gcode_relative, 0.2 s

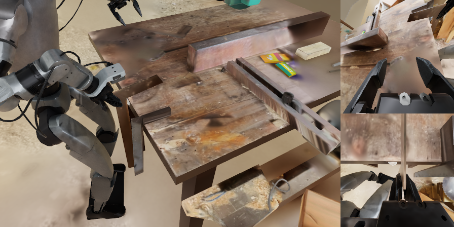R 221 -187 9, 54 20 -82, 35 -94 0, 2. L 280 94 146, 49 -63 -60, -87 -32 -36, 58. Camera 296 -749 497, 10 71 -70, 99 -13 1

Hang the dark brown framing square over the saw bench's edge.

T1 G91 G1 X4.7 Y2.3 Z0.0 A0.1 B0.1 C0.1 S0.0
T2 G91 G1 X0.0 Y0.0 Z0.0 A0.0 B0.0 C0.0 S58.7
